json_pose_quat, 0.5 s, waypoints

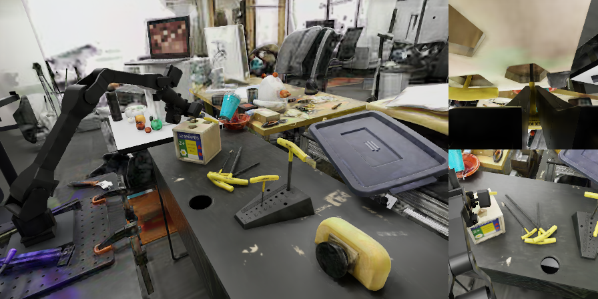R 554 296 159, 65 24 -72, -35 94 -1, 4. Camera 212 -640 464, 41 81 -43, 87 -48 -8
{"arm": {"position": [0.554, 0.296, 0.159], "rotation": [0.367, -0.167, 0.913, 0.062], "gripper": 0.004}}

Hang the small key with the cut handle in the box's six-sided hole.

{"arm": {"rotation": [0.364, -0.168, 0.914, 0.061], "gripper": 0.019}}
